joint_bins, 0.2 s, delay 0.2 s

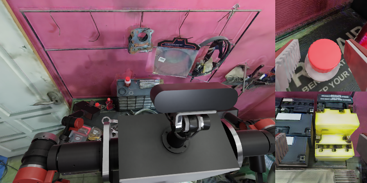R joints 72 -68 -71 -136 27 71 0, 371 -407 218, 77 -1 -64, 3 -100 5, 70. L joints -73 -78 105 -114 -22 44 20, 492 302 65, 67 -42 -62, -53 -84 -1, 44. Torso joints 648. Base. Camera -68 134 1045, 55 -10 -83, -9 -99 6

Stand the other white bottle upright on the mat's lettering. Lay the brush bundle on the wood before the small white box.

202 121 92 144 123 200 105 255 127 128 128 102 136 154 115 167 128 128 128 128
